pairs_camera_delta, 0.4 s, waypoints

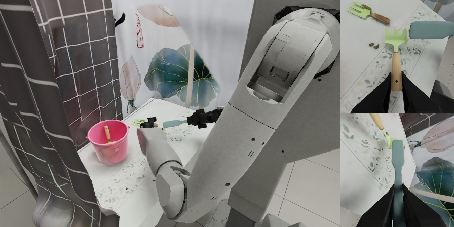R 113 42 1204, -65 15 75, -15 -99 7, 17. L -69 141 1146, 17 30 94, 98 -17 -12, 22. Base. Camera 850, 0 -83 -56

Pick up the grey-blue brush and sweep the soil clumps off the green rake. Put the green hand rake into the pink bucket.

R: position x=+31 y=-2 z=-3 rotation rx=+0.0 ry=+0.1 rz=-0.2 grip=-17 | L: position x=+0 y=+0 z=+0 grip=-22 | base forward=+0 left=+0 turn_left=+0.0
